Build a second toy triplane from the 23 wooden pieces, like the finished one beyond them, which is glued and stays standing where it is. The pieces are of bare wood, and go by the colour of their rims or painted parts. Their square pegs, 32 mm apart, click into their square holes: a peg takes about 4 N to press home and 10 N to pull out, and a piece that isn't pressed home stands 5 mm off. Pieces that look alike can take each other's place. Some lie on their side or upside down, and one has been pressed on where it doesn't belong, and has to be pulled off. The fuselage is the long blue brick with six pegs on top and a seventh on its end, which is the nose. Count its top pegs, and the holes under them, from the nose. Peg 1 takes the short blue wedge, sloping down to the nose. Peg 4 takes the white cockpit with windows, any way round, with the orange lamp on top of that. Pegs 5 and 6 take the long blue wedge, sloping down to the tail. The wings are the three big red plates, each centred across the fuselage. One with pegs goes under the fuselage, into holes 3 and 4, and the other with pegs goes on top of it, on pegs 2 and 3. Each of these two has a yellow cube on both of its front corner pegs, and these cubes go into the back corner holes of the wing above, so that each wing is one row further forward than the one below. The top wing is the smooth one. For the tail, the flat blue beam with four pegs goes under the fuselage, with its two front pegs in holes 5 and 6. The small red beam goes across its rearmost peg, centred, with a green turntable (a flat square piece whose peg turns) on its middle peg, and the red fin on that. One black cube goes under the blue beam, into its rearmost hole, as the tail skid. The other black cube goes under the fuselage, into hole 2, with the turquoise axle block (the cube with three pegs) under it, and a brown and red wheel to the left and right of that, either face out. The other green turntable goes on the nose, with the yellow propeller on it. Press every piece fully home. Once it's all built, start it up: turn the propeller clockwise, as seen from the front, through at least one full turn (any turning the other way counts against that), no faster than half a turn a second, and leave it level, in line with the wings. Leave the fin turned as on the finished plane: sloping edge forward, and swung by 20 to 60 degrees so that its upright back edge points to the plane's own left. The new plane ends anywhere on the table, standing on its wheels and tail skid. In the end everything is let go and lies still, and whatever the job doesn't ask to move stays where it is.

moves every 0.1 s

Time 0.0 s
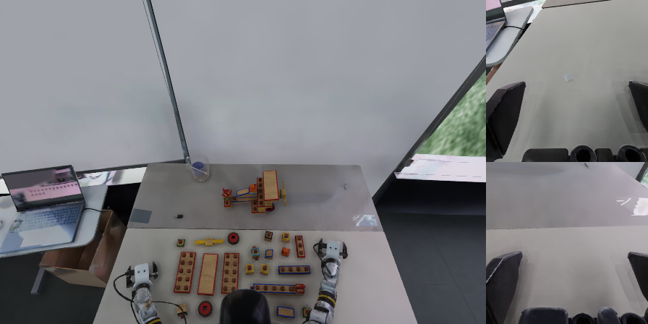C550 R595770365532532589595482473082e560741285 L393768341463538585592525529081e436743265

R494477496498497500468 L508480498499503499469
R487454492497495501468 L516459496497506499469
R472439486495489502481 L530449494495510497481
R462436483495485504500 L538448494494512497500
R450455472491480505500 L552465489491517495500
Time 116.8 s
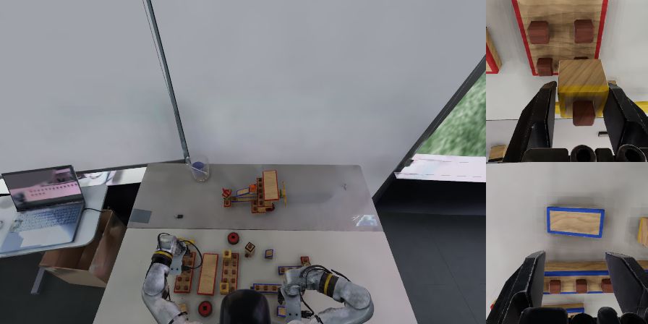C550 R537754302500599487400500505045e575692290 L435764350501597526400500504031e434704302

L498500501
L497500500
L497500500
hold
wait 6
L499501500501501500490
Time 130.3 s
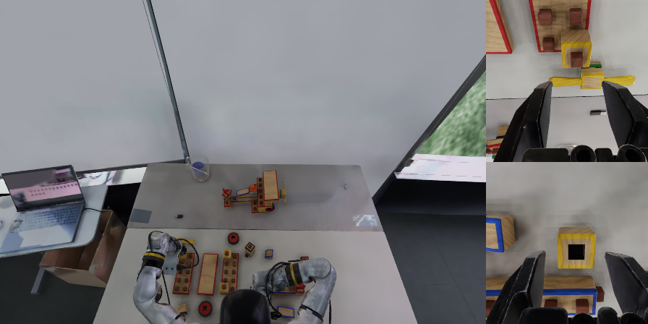C550 R512761302500599486400500505045e556698311 L434750346500596527400499503038e431697298

R499500503 L501498500
R499500503 L501498500
R499499502 L502498500
L502498500
L501499500
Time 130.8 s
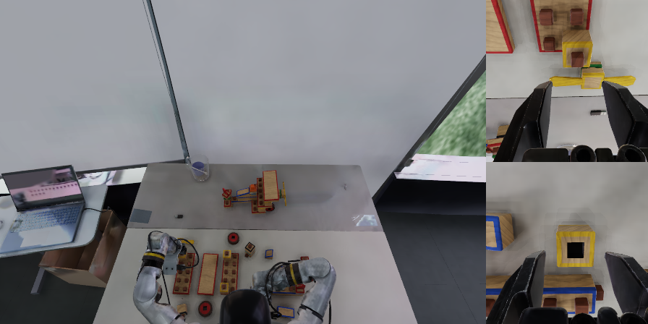C550 R512761302500599487400500505045e556699311 L434750346500596527400499503038e431697297

hold
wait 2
R500508499
R499515499
R500518498
R501516499
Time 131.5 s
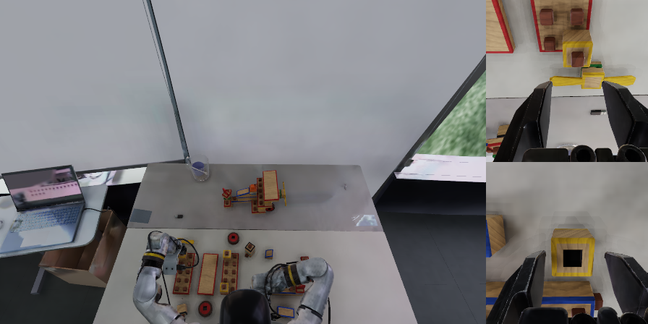C550 R511764302499599487400499504045e555701312 L434750346500596527400499503038e430697297

R502513499
R502512498
R502511498
R501510498
R501509498
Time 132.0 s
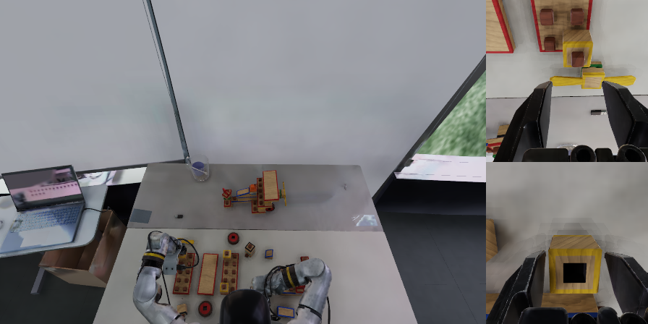C550 R511769301499599488400499504045e554704312 L434749346500596527400499503038e430697297

R501509498
R502507498
R502504498
R502502498499501500460
R502502498499501500460
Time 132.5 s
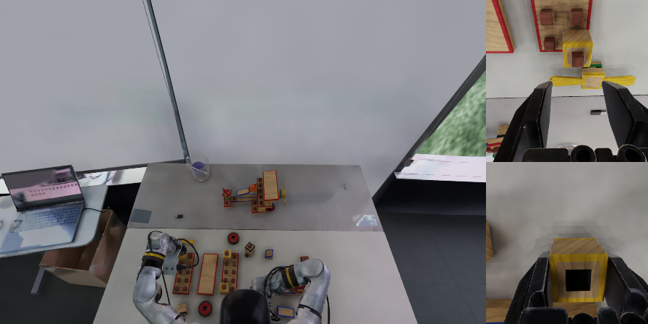C550 R511771301499599488400499504031e554705312 L434749346500596527400499503038e430697297

R502502498499501500469
R502501498499501500470
R501501498499500499470
R501501498
R501501498
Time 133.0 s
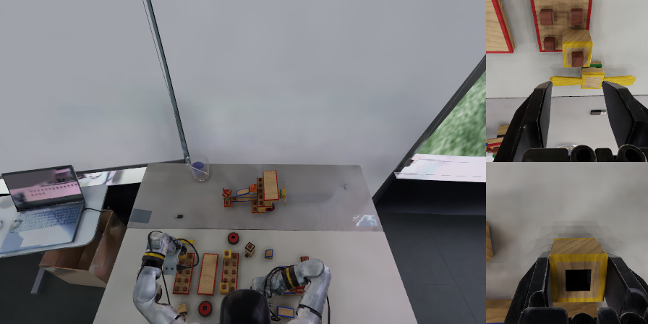C550 R511771301498599488400499505031e554705312 L434749346500596527400499503038e430697297

R501501498
R501501499
R501501498
R501501498
R501501498
R501501499
R501501499
R501501498
R501501498
R501501498
R501501498
R497489503502499505490 L514498492495494491511
R494478508504498510490 L528496484490487483511
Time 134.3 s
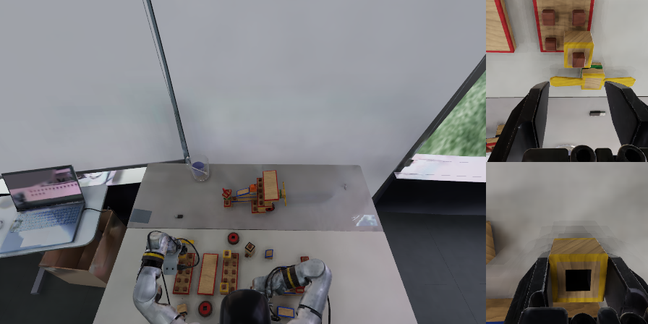C550 R512770302497599489400497505031e555704311 L436749345503597525400503499045e430697297

R487471515508495520490 L540495477485483475507
R480472520511494527490 L545495475484483472500
R478473522513492531490 L543494475484483472500
R477474522514492532490 L544493477485482472500
R478474522514492532490 L546493478484483472500
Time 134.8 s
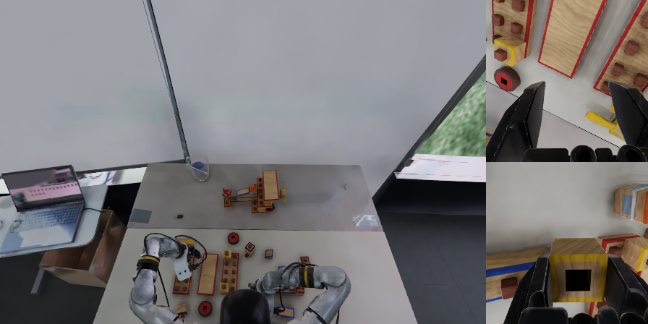C550 R505759310457590501410457496031e566699304 L453747336535593510412536470049e428697295

R478473524514492532490 L545492480483483472500
R479472525514492531490 L543492482481484472500
R480472525514493531490 L541492484480485473500
R481471525514494531490 L539491486479486473500
R482471526515494531490 L537490488479486473500
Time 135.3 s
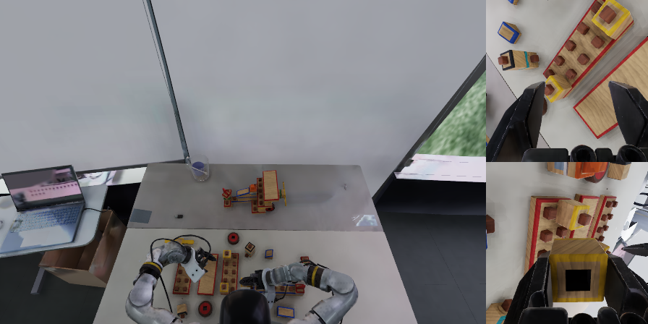C550 R496749319420560507440423479031e570701300 L470744330567574500440554441049e427699292

R482470527515495532490 L536489491478487473500
R482469527515495532490 L536488492478487473500
R489477520511497521490 L535487494478487473500
R495485512507499510490 L535487493478488473500
R499490506503500503490 L535487494478488473500
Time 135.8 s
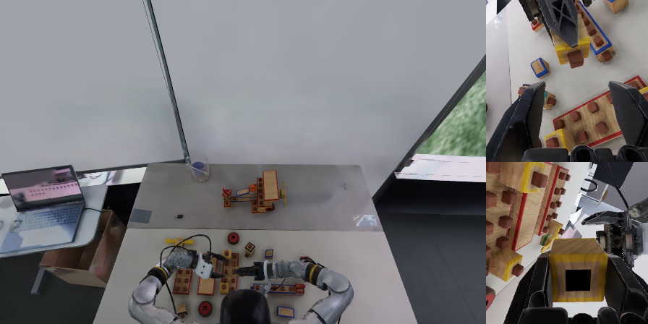C550 R491743326405531508468411467031e569706301 L485741326590542496474549417049e427704293

R498492504 L534487494478488474500
R498493504 L522490497486491482500
R498492503 L510493499493495491500
R499493502 L502496501498498497500
R499495502 L501498501
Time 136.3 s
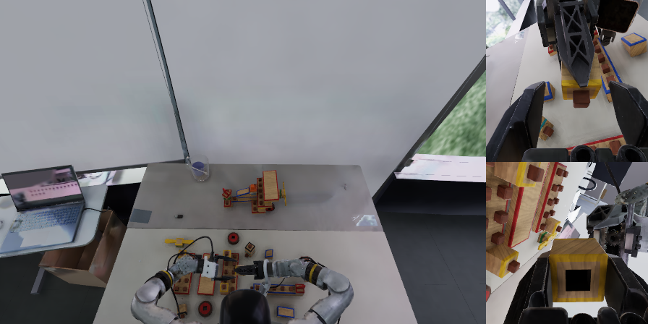C550 R491741326405530508469411466031e569706301 L492738325597525499489540409049e427707294

R499497501 L501498501
hold
hold
hold
hold
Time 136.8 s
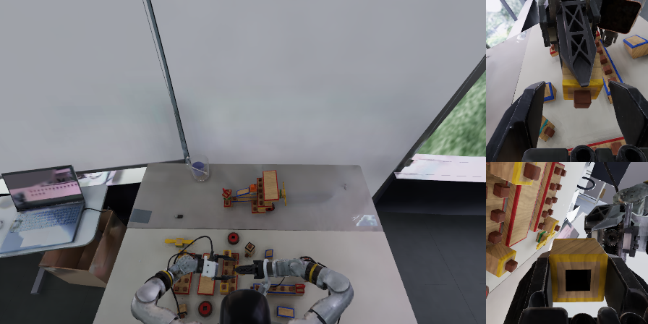C550 R491741327405530508469411466031e569706301 L492738326597524500490540409049e427707294

hold
hold
L505502499
L509503499
L511505498
L509505498500500501500
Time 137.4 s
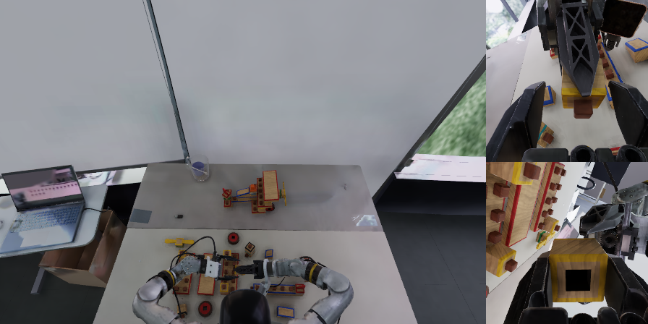C550 R491741327405530508469411466031e569706301 L495738326597523500491539408049e428708295

L508504498
L506503499
L507503499
L507503499
L506502499
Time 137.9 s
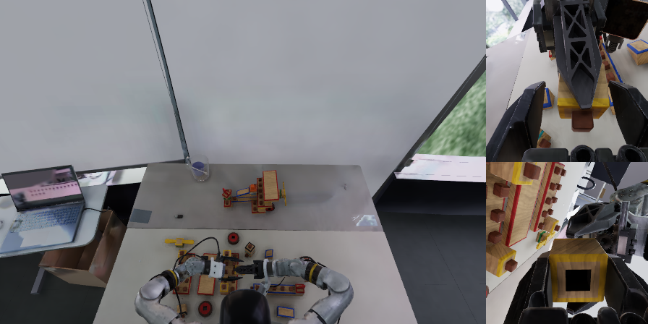C550 R491741327405530508469411466031e569706301 L498740325597523501492538408049e429709296

L503501499
hold
L501499500501501501460
L500500500501501501460
L500499500501501501465
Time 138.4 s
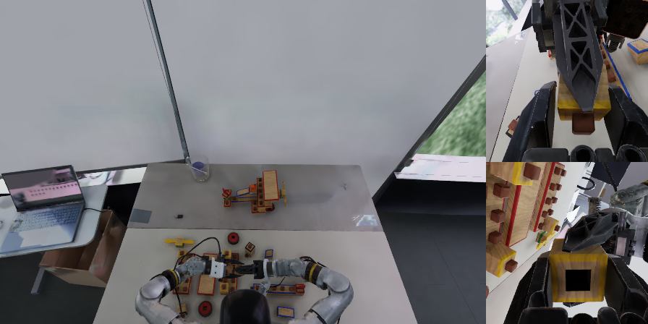C550 R491741327405530508469411466031e569706301 L498740325597523501492538408031e429709296

L500499499501501500469
L500499499501501500469
L500499499500501500469
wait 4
R500500500500500500516
R500500500500500500516
R500501500500500500513
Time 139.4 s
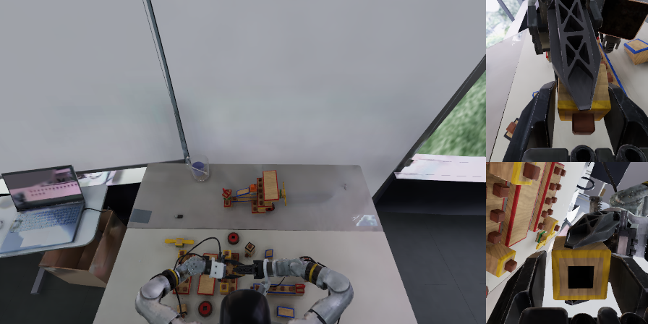C550 R491741327405529508469411466044e569706301 L498740325597524499490538408031e429709296

L500500502
L500500502
hold
hold
R516494503495505500500
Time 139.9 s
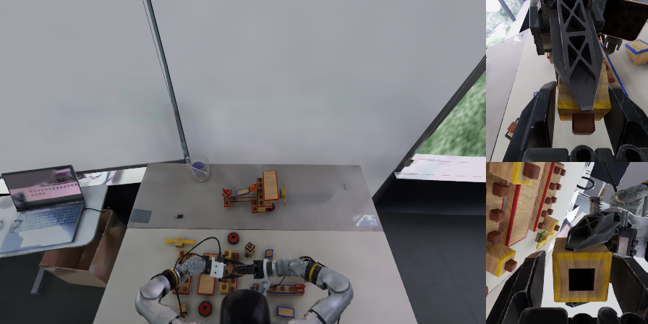C550 R491741327405530509469411467045e569705301 L498740325597523500490538408031e429708296

R531488505491509499500
R541481510482516500500
R540479514476520501500
R541479517472523502500 L486506499500497512490
R543480518471525501500 L471511498499495523490
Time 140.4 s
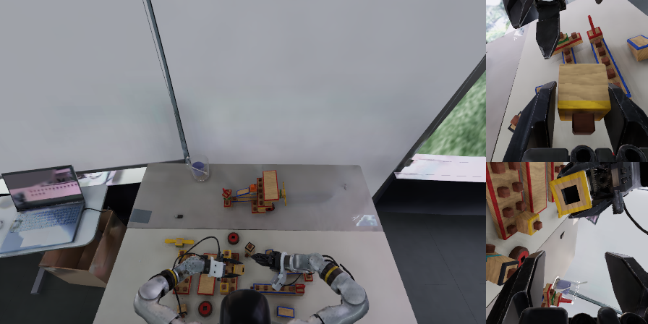C550 R509733335411538526461408502045e575697292 L495740326595530503491538408031e428706294

R540484514470525502500 L462516494499494532490
R536488511470525502500 L463520491497494533490
R529497505470524502500 L460520492497493534490
R523502500470524502500 L460521492496493534490
R517511493470524501500 L458520493496493534490
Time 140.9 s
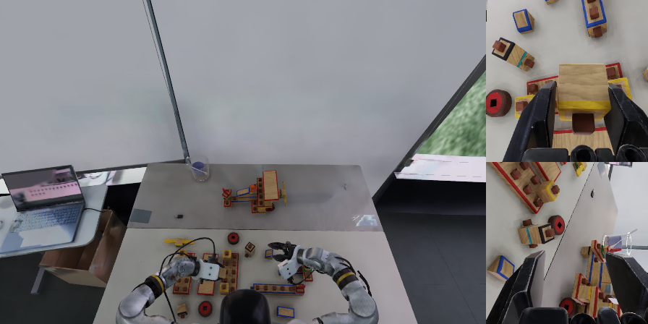C550 R523730339425554538469420552045e577692285 L478745324570571510485528405031e423694284

R511517488469524501500 L457520494497493535490
R507523483469523500500 L455519495497492535490
R506526481468523500500 L454518496498492535490
R505527480468524500500 L453517496498492535490
R505527479468524500500 L452517497499491535490
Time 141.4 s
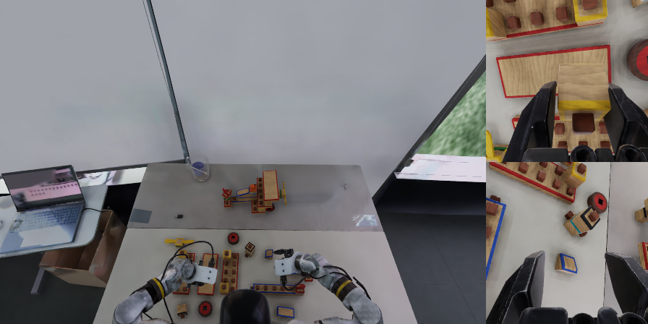C550 R526738333439572534493453588045e578691281 L461752321526596510485514402031e424691282

R506527478468524499500 L453515497499492535490
R507528478468523499500 L453514498499492535490
R507528477468523499500 L451512499500491536490e508507520
R507527478469524499500 L451511499501491536490e510509523
R504518485480516499500 L454511501502492534490
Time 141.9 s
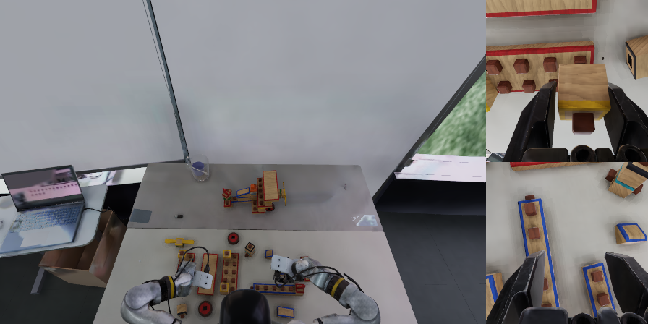C550 R528748325450585519521491597045e577691283 L444758317479598504491502400031e426692289

R503510492490508499500 L455510503503493533490
R503503498497503499500 L466517500501494523490
R502502499 L477520501502495514490
L488513502502498507490
L494505504503500504490
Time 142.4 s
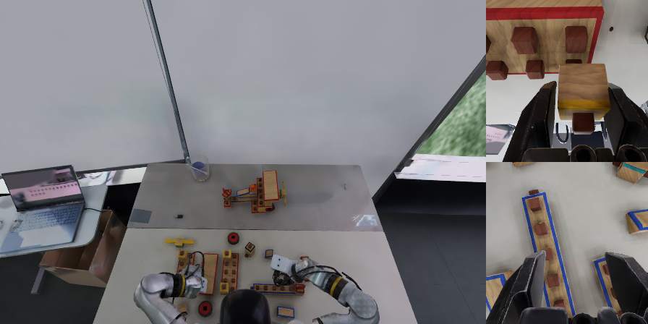C550 R529750323453587515528499596045e577691284 L433765316451587500497499400031e431698298

L496499505503501502490
L497500503
L497500502
L497500502
L498500501
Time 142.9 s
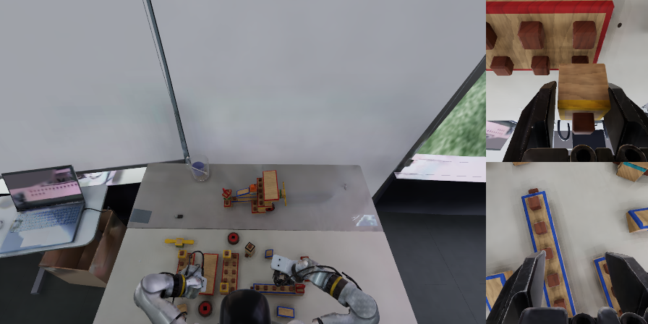C550 R529750323453587514528499596045e577691285 L432765317450586502497501400031e431698299

hold
hold
hold
L499501499
L498501499
L499501499
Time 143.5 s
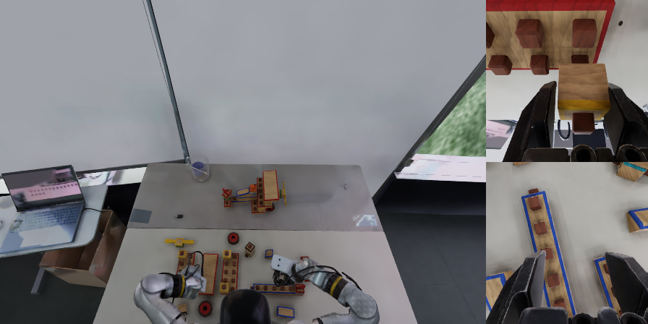C550 R529750323453587514528499596045e577691285 L432765317449586502497501400031e431698298

hold
L501502500
L501503500
L501503500
L501502501
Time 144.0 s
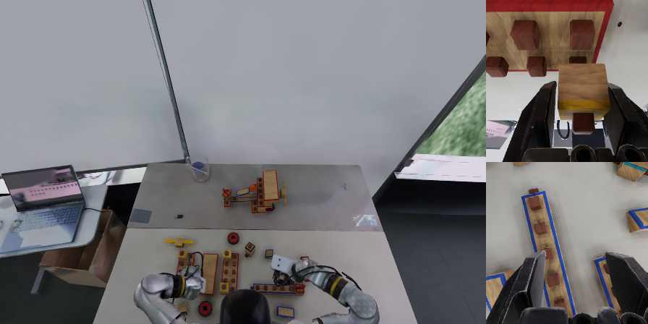C550 R529750323453587514528499596045e577691285 L431766317449586502497501400031e431699298

L501502501
L502502500
L502503499
L502503499
L502503499
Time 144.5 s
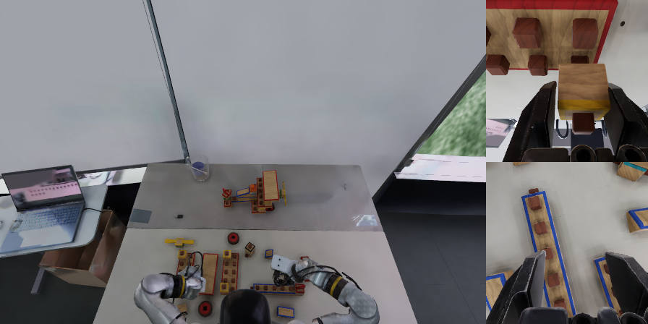C550 R529750323453587514528499596045e577691285 L431766317449586502498502400031e431699299

L502503499
L502502499
L502502499
L502502499
L502502499
L502502499
L502502499
L502503499
L502503499
L502502499
L502502499
L502502499
L501501499499500500490
L500500500
L500498500
L500497500
L502496500
L503495501500501499490
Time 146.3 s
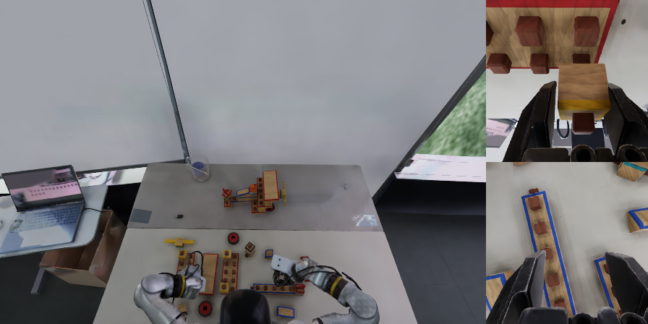C550 R529750323453587514528499596045e577691285 L431765317449586502497501400031e431698299

L503497500
L502500500
hold
hold
hold
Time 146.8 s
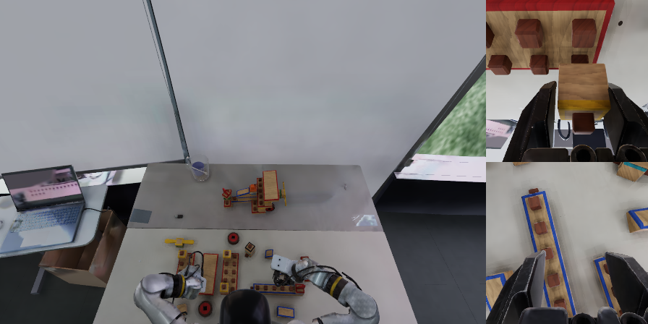C550 R529750323453587514528499596045e577691285 L432765317449586502497501400031e431698298

hold
L501500500
L502501499500499499490
L501502499
L500502499
L500502500
L500502500
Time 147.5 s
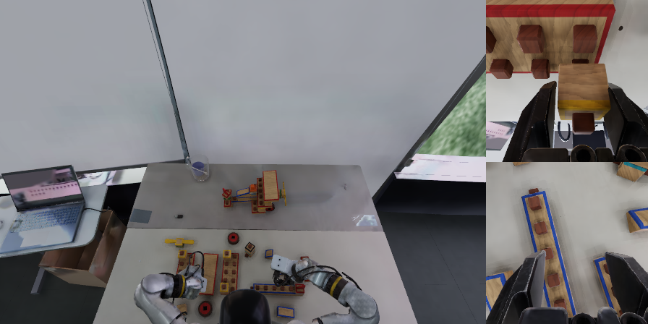C550 R529750323453587514528499596045e577691285 L432766317450587503497501400031e431699299

hold
L499501499
L499502498
L500502498499500500490
L500502498
L500502498
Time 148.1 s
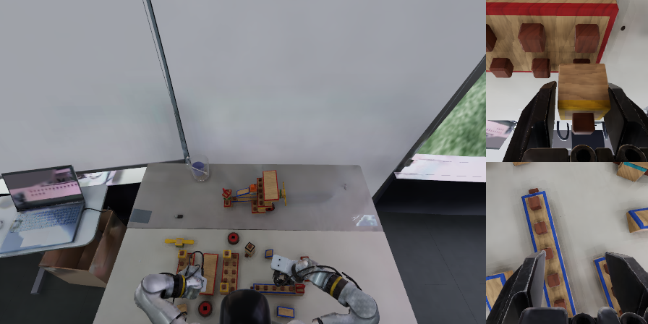C550 R529750323453587514528499596045e577691285 L432766317450586503498502400031e431699299

L500501498
hold
hold
hold
L500503498
L500506497499500500490
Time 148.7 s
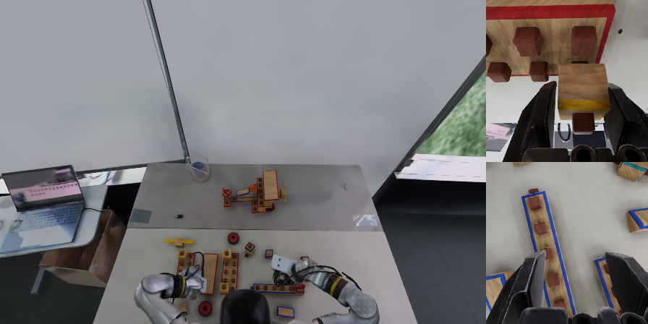C550 R529750323453587514528499596045e577691285 L432767317450587502497501400031e431699299

L500509496498499500490
L501509496
L501507496498500500490
L501504497500500500490
L501504496502500499490
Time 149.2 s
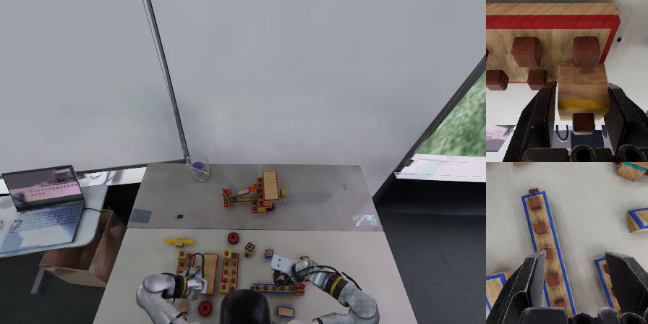C550 R529750323453587514528499596045e577691285 L432769316449586502498501400031e432701299

L501504497500500501490
L501504497498501503490
L500504497495501503490
L500504496493501501490
L501504496493501498490
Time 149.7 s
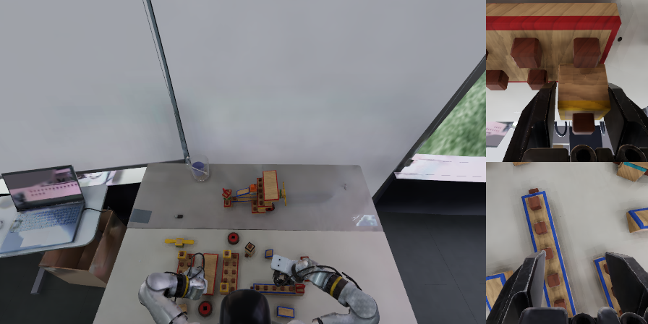C550 R529750323453587514528499596045e577691285 L432768316447585500499499400031e433702300

L501504496493501496490
L501504496496501495490
L501504496498501494490
L502504496501501495490
L502504497503501497490
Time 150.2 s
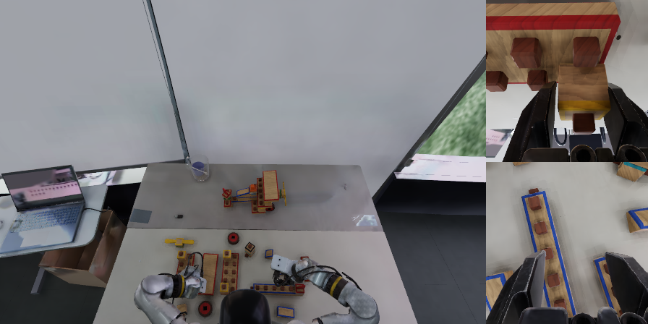C550 R529750323453587514528499596045e577691285 L432768316452588499499499400031e431700298

L502504497503501501490
L501504497502501503490
L501504497498501502490
L501504497495502501490
L501500500496501500490
